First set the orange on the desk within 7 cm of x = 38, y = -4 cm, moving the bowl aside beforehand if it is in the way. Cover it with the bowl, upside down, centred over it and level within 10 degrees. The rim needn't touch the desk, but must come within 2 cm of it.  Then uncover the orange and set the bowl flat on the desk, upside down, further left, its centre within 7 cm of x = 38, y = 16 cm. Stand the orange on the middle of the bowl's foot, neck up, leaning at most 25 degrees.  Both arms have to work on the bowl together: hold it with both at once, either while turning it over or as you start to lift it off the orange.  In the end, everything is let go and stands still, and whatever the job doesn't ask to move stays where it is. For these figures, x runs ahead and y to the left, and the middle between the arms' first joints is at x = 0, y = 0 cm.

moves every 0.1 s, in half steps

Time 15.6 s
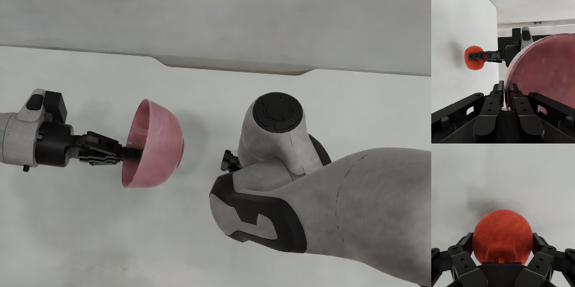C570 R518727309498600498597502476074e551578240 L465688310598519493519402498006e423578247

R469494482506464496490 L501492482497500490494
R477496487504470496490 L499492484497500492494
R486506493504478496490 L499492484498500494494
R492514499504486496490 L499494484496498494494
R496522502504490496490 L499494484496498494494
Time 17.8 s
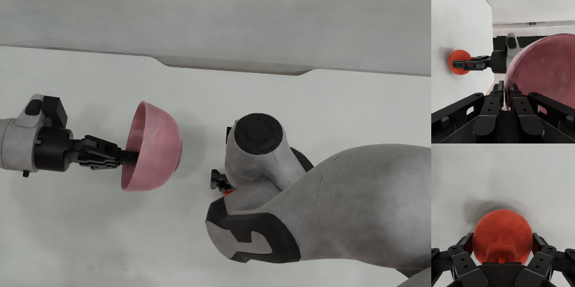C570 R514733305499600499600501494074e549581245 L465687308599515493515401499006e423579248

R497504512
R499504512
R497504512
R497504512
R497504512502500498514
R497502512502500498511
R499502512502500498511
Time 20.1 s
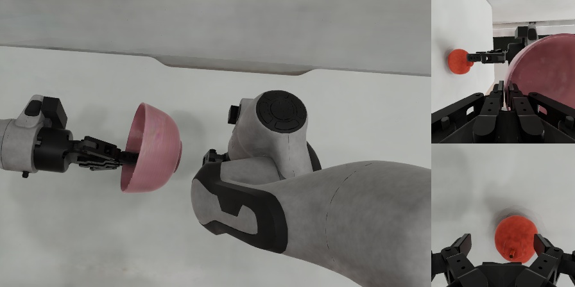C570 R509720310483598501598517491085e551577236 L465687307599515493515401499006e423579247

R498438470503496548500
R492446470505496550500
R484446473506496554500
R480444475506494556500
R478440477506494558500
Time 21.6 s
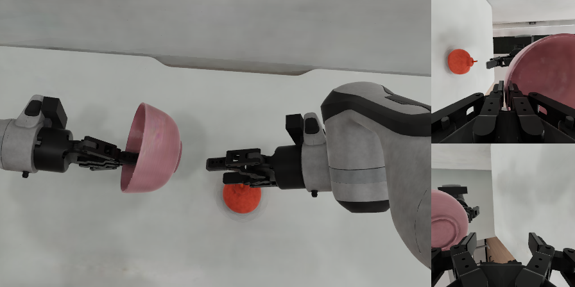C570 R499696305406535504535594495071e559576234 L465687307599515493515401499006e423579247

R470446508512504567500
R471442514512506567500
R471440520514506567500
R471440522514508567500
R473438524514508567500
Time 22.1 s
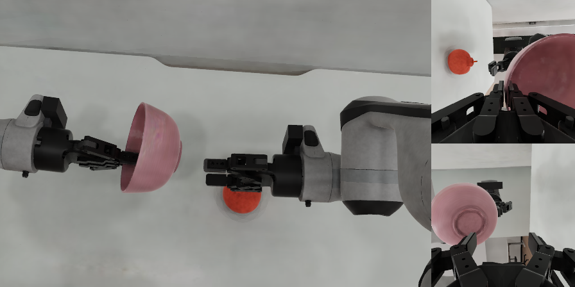C570 R494689302400499503499600496071e564582248 L465687308599515493515401499006e423579247

R476438526514510567500
R478440526514510565500
R484446527512512555500
R488454527511512543500
R492458527512512531500
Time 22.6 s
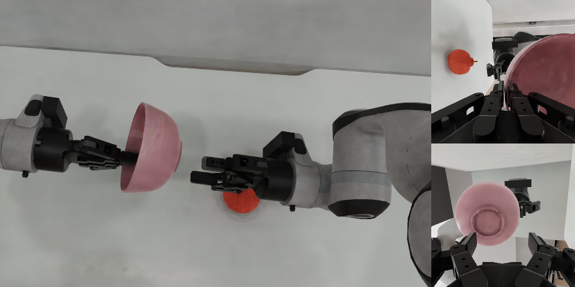C570 R491684302404472503471596496071e567591261 L465687308599515493515401499006e423579247

R496460526511512521500
R498460526511512515500
R500460524511512513500
R499460522511512513500
R499460520511512511500
R499462520511512511500
R499462520511512511500
R499462520511512511500
R499462520511512511500
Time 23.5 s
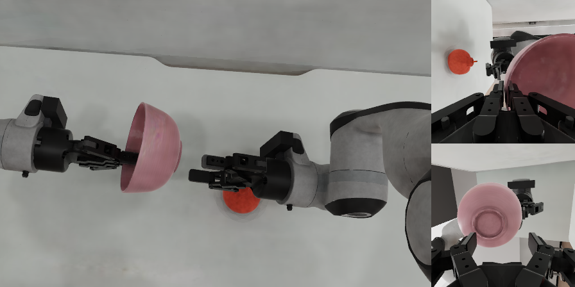C570 R490684303406467504467594497071e568593263 L465687308599515493515401499006e423579247

R499462520511512511500
R499468516509510509500
R501478510506506506500
R500486504
R500492502
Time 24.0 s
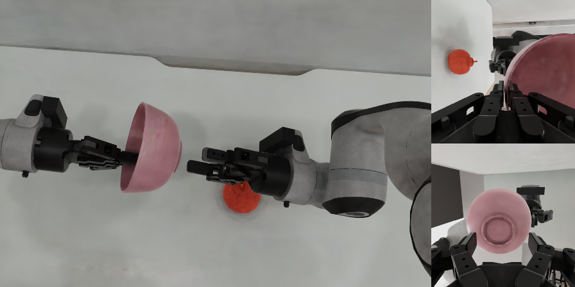C570 R490680306407463506463593502071e569593263 L465687308599515493515401499006e423579247

R500492500
R500494500
R500494500
R500494500
R500494500
R500494500
R500494500
R500494500
R500496500
R500496498
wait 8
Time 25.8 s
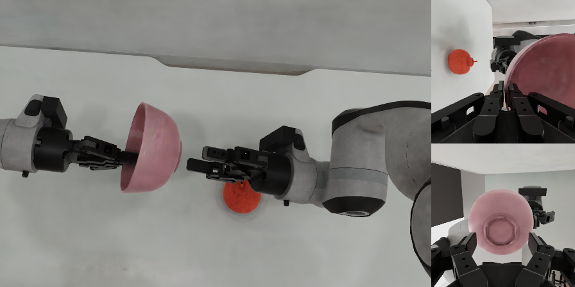C570 R490679306408462506463593503071e569593263 L465687308599515493515401499006e423579247

hold
R490496497
R480488497
R472484498498498500500
R470484498
R470488498
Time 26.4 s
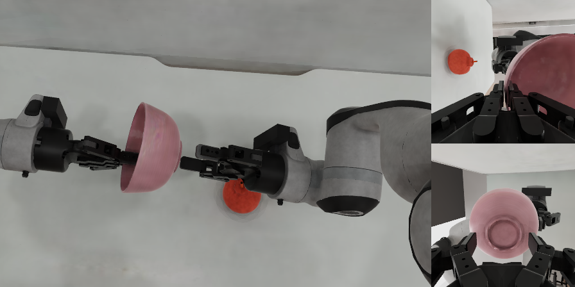C570 R487677306408461506461592504071e568592262 L465687308599515493515401499006e423579247

R474494500
R480498499
R480500499
R480502501
R476502502
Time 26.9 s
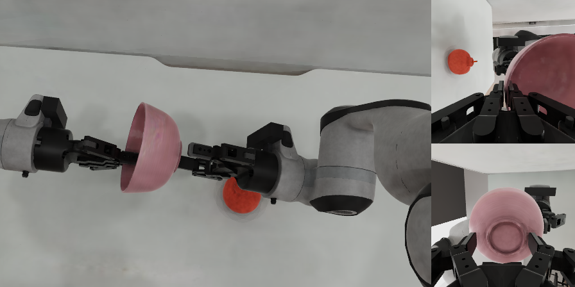C570 R484675306409460506460592505071e566591261 L465687308599515493515401499006e423579247

R478502501496498496500
R484504499496498496500
R488506501496498494500
R492508501496498494500
R494508500496498494500
R494508500496498494500
R494508500496498494500
R494508500496498494500
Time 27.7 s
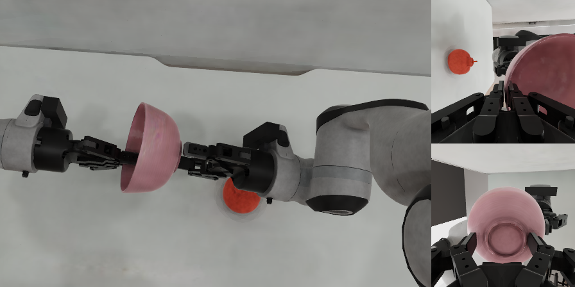C570 R483674306409460506460592504071e566591261 L465687307599515493515401499006e423579247

R494508500496498494500
R494506500
R496504500
hold
hold
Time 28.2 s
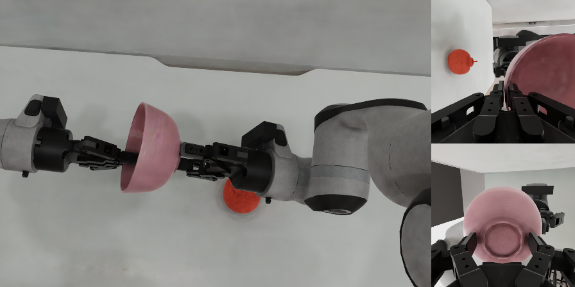C570 R482675306408462506462593502071e565590260 L465687307599515493515401499006e423579247

hold
hold
hold
hold
hold
hold
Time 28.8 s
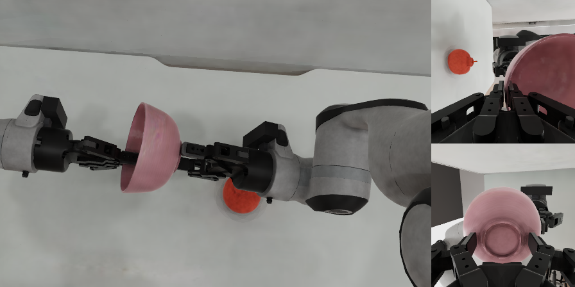C570 R482675306407463506463593502071e565590260 L465687307599515493515401499006e423579247

R498498500500500502460
R500498500500500502460
R500498500500500502460
R498498500502500502460
R496498498502500502460 L504502500
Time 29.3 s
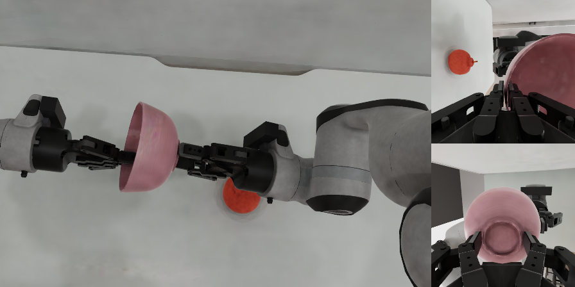C570 R482675306407463506463593502057e565590260 L464687308599515493515401499006e422579247

R496498498502500502460 L504502500
R496498498502500502460 L504502500
R496498498 L504502500
R496498498 L504502500
R496498498 L504502500
R496498498 L504502500
R496498498 L504502500
R496498498 L504502500
R496498498 L504502500
R496498498 L504502500
R496498498 L504502500
R496498498 L504502500
R496498500 L504502500
L504502500
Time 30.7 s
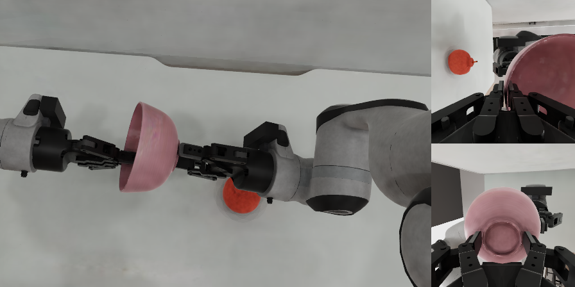C570 R482675306407463506463593503057e565590259 L464687308599515493515401498006e422579248

L504502500
L504502500
L504502500
L504502500
L504502500
R498496500500498494490 L508504499497500492494
R498494500499498484490 L514506499497500484494
R498488500496498470490 L520510497496500470494
R498484500495498456490 L528512498497500456494
R498478502494500446490 L536510498496498446494
R498474502496500438490 L540508499498498440494
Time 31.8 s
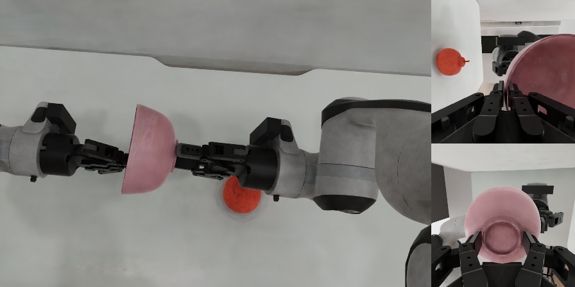C570 R483675305403477505477597502056e562583250 L467689307600499492499400501006e418585257

R496474504496502438490 L540506501498498440494
R496474504496502440490 L540502501498498440494
R494478504497504448490 L536500502499498450494
R496482504497504458490 L532500502497498460494
R496488504496502472490 L526500502500498474533
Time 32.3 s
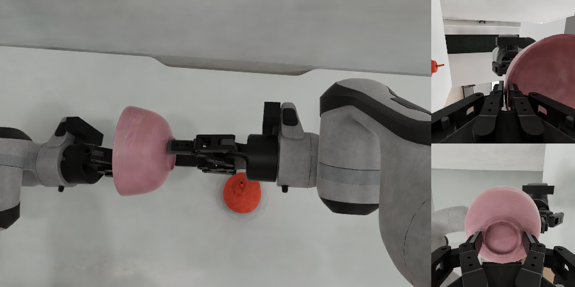C570 R482671305401508506508600500056e556574227 L471690307594468492468405503006e410599272

R498492504497500484490 L520498503499496486533
R498494506497500492490 L514498503502496494532
R503498510496500494490 L505496508502494500520
R511500515496504494490 L495498512502490502507
R515500519496504494490 L489500515502490502500
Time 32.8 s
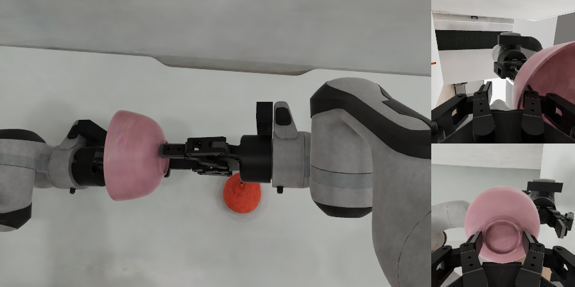C570 R480670303401511504511599502055e555573223 L475689305592463490464407505038e410602275

R517500519496506494490 L489500515502490502500
R517500519496506494490 L489500515502490502500
R517500519496506494490 L489500515502490502500
R517500519496506494490 L489500515502490502500
R517500519496506494490 L489500513502490502500
R515498519496504496490 L491500509502492502500
R525494514496504496490 L484500505
R533494508 L476500504
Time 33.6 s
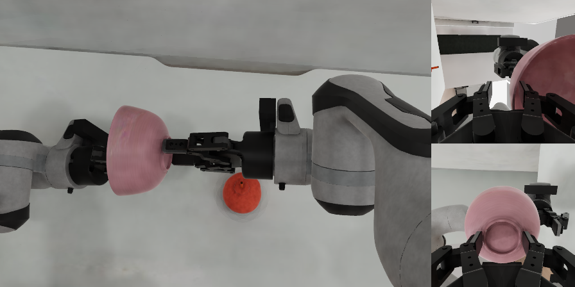C570 R481670306401512506512599500054e555573223 L473690307593464493464407504038e409602274

R550498501498500494490 L452498505502498506500
R564500494497498490490 L430496505503498512500
R559508490497498480490 L418488503504500526500
R551512487496498472490 L416478496505504540500
R539518483496498466490 L423466491503506552500
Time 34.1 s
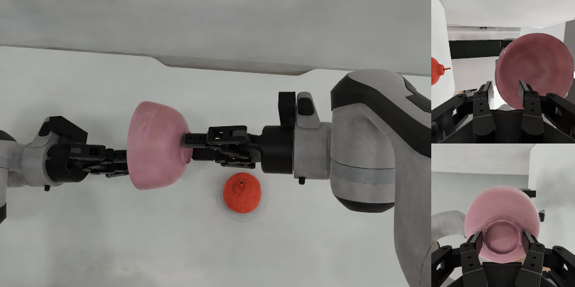C570 R489671308402521508521598499054e555572219 L462691309596473496473404501038e409598270

R531520480496496462490 L431462488502506560500
R529524478497496460490 L439460484502506566500
R525526476497496460490 L444462478502504566500
R525528476495496460490 L446466475502504566500
R525530476495496460490 L446470473500502566500
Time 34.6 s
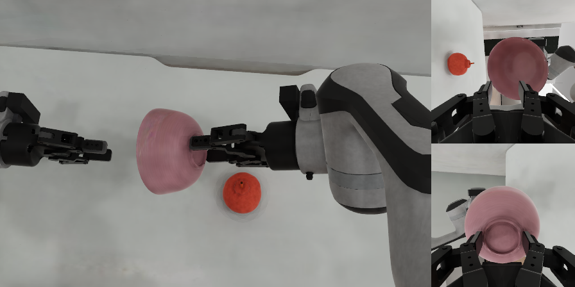C570 R493674308408540508540592497054e553572212 L451685311600505494505400498038e415584254

R525532478495496458490 L446474475500502566500
R525532480495496458490 L444476478500502566500
R525530482495496458490 L444476478500502566500
R525528484497498460490 L445476480500502566500
R525528486497498460490 L443476480502500566500
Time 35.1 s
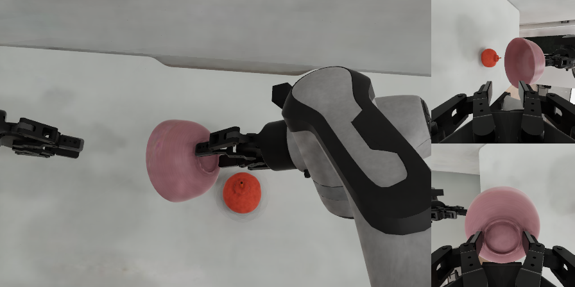C570 R497678307420560506560580495054e551572206 L440681310591541494541409496038e424574235

R527528486497496460490 L441476480502500566500
R527528486495496460490 L441476482502500566500
R527528488495496460490 L441478482502498566500
R525526490497498460490 L443478484502498564500
R526526494497498460490 L443478484502498562500
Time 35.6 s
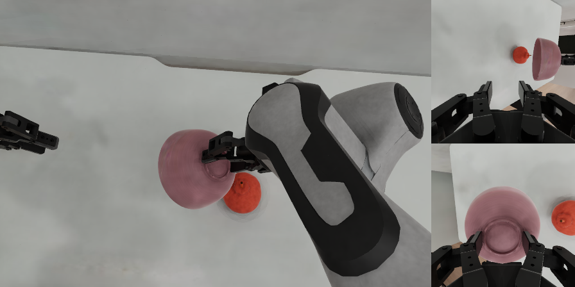C570 R501683305438578505578562494054e548572202 L428675310567574495574433494038e433572219

R526524494497498460490 L453484485503498552500
R528524496497498460490 L461488485503498542500
R530524498497498460490 L475496486502498528500
R532524498497498460490 L481502485499498518500
R534524500495498460490 L485506485499498514500
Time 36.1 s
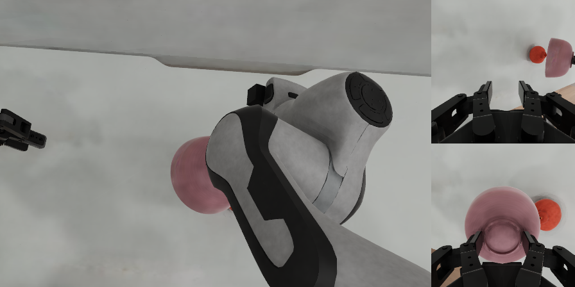C570 R504687305458591504590542493054e546573200 L424673310554584497584446493038e437572212

R534524500495498460490 L485508487499498512500
R534524500497498460490 L487506487499498512500
R532524502497498460490 L487504487499498512500
R532524502497498460490 L487504489499498512500
R530524502495498460490 L487502489499498512500
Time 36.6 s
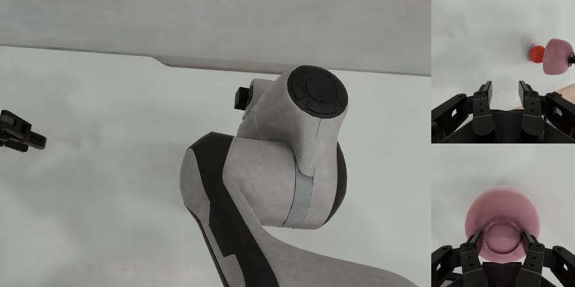C570 R508690304478598502597522492054e543573200 L424673309554584496584446493038e437572212

R530532504496498462490 L487502489499498512500
R528540504496498466490 L487502489499498512500
R524566504496496476490 L487502489499498512500
R518588507495496484490 L487502489499498512500
R512596507493496492490 L491502489499498510500
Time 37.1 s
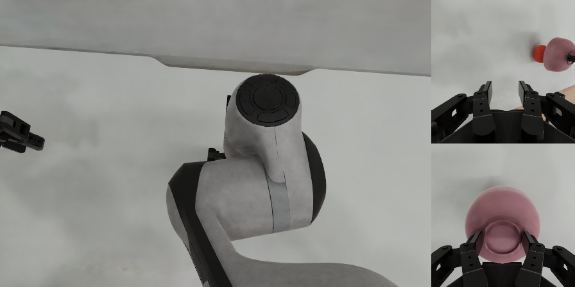C570 R513697304500600504600500492054e541574204 L423673309551586496585448493038e437572211

R508600503492496499490 L495500490500498506500
R502592502492496503490 L497500492
R498580502492496503490 L498500496
R496570500494496502490 L496500496
R496560498494496502490 L496502498
